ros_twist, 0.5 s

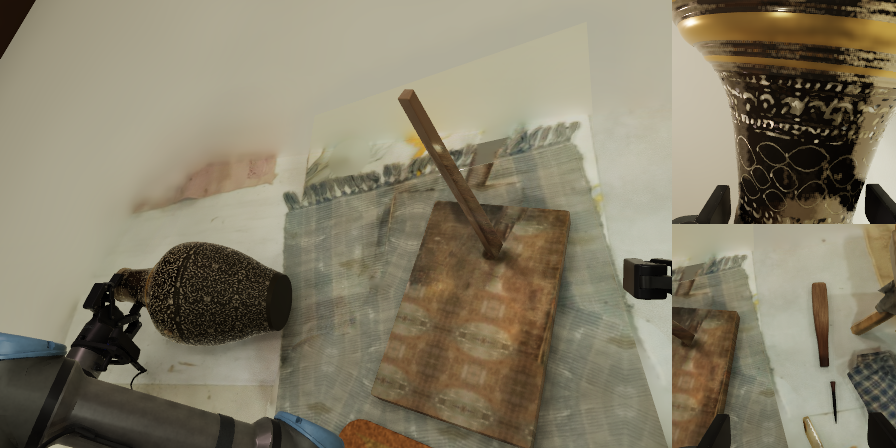R 378 -279 447, 47 0 -88, 0 -100 -1, 88. L 415 756 136, 95 8 -30, -30 3 -95, 88. Camera 153 -188 982, 40 45 -80, 21 -90 -39

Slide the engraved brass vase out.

right_twist: {linear: {x: 0.000, y: 0.000, z: 0.000}, angular: {x: 0.00, y: 0.00, z: 0.00}}
right_gripper: {position: 0.088}
left_twist: {linear: {x: 0.019, y: -0.002, z: -0.006}, angular: {x: -0.01, y: 0.00, z: 0.01}}
left_gripper: {position: 0.088}
